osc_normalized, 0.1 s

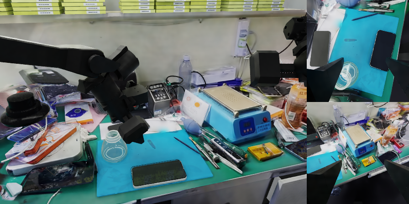R 351 -309 293, 76 0 -65, 1 -100 2, 86. L 382 28 119, 27 -34 -90, -83 -56 -4, 86. Camera -71 -80 453, 88 10 -46, 12 -99 0

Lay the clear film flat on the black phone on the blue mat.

[0.000, 0.000, 0.000, 0.000, 0.000, 0.000, -1.00, 0.034, 0.231, 0.151, -0.046, -0.063, 0.194, -1.00]
